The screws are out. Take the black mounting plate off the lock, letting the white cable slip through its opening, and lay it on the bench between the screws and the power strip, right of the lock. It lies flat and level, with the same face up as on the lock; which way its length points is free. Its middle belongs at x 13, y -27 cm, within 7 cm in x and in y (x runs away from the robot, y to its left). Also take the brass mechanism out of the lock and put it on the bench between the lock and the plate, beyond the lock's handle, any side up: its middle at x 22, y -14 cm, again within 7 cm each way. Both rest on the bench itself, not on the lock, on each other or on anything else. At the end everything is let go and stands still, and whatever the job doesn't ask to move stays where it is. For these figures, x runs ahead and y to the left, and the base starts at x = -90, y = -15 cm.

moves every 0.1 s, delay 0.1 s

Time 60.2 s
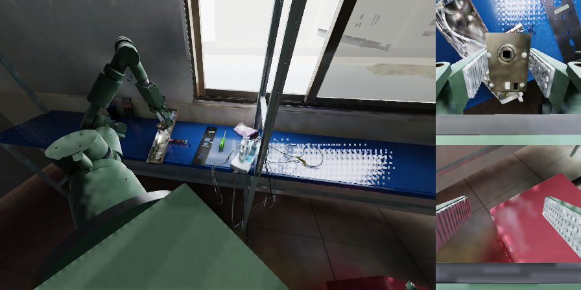C540 R686689264552570549568501427085e592637165 L435595415510597520579505438048e384566370 E546540

L506495503
hold
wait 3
L502501502e501500501
L508504507498503499490e505500503
L516510513496507499490e511499506
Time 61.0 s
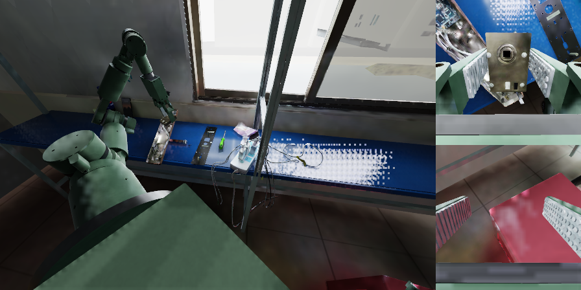C540 R685692267551570549569501427085e592641167 L437596419510598518576504435048e390568376 E546540

L523516518496509500490e517499509
L527521523495510500490e522499510
L529527527494511500490e526499511
L528533529495512501490e529501511
L525538530496512502490e531502510
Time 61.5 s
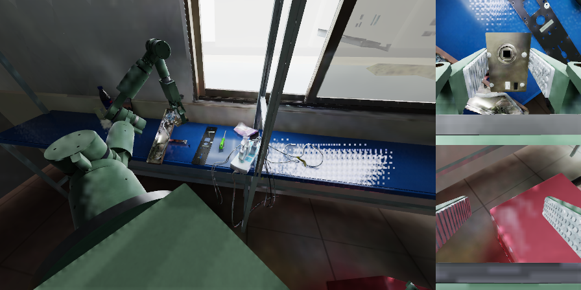C540 R685692267551570549569501427085e592641167 L450607431514599508562498421048e401567381 E546540

L520542530497512503490e532503509
L514544529498512504490e532504507
L508545526499511505490e531505506
L503542522499510506490e529505504
L499537519500509506490e527505503
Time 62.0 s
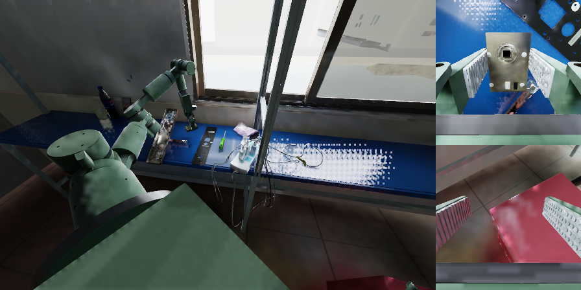C540 R685692267551570549569501427085e592641167 L458629447508600501542498409048e417569385 E546540

L497529515501507505490e521505501
L496522510500505504490e516504500
L497513505500503503490e511502500
L499505501e503501500
hold
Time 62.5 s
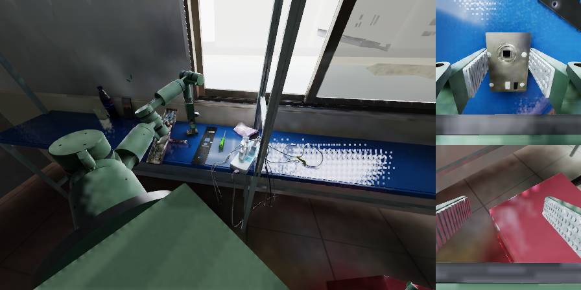C540 R686688264552570549568501427085e592637165 L459637452501600502532501405048e428567385 E546540

hold
hold
hold
L500500500500500500521
L500500500500500500521
L500500500500500500518
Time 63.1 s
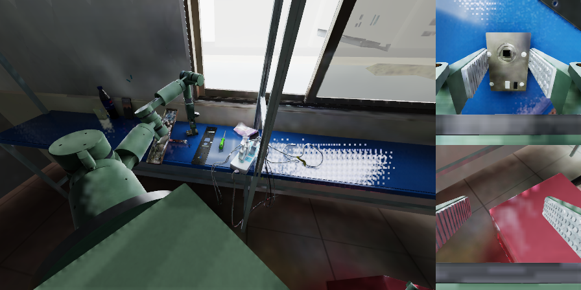C540 R686688264552570549568501427085e592637165 L459638452500600502532501405056e428567385 E546540

L500500500500500500505
hold
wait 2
L500478501
L500457501
L501450497
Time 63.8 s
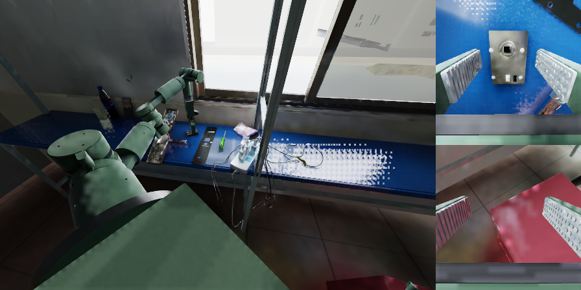C540 R686688264552570549568501427085e592637165 L458631452500600501532501405067e429564385 E546540

L500450493
L498452487500500499510
L497454481500500499510
L496457478501500500516
L497458476501500500511
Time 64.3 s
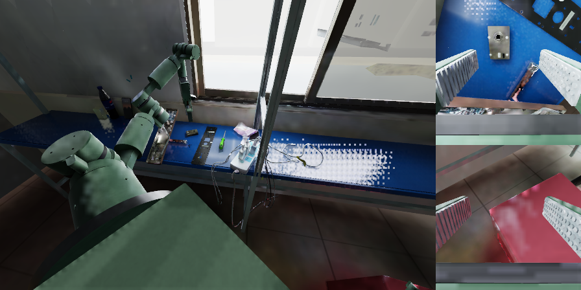C540 R686688264552570549568501427085e592637165 L457606445500600501532501405076e429554386 E546540

L498476487500500499508
L500494498
hold
hold
hold
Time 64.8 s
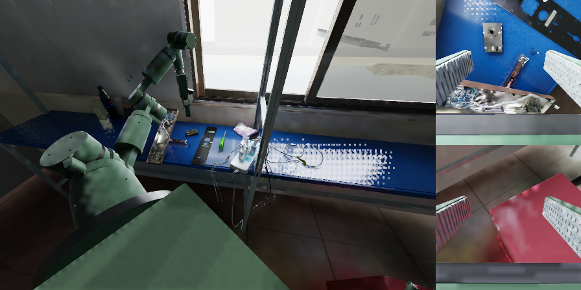C540 R685692267551570549569501427085e592641167 L454601441501600501533501406084e424555386 E546540

hold
hold
hold
hold
hold
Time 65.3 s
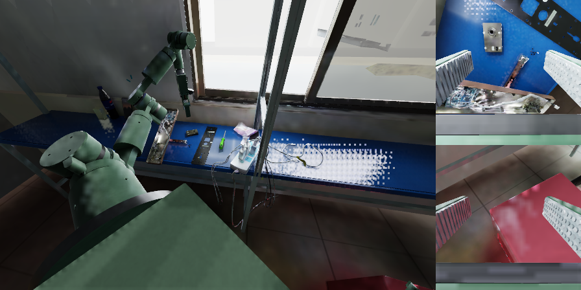C540 R685692267551570549569501427085e592641167 L454601441501600501533501406084e424555386 E546540

hold
hold
hold
hold
hold
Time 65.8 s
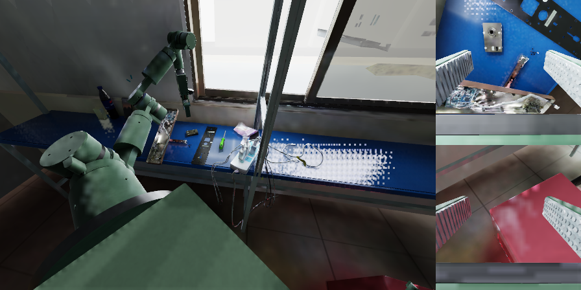C540 R685692267551570549569501427085e592641167 L454601441501600501533501406084e424555386 E546540

done
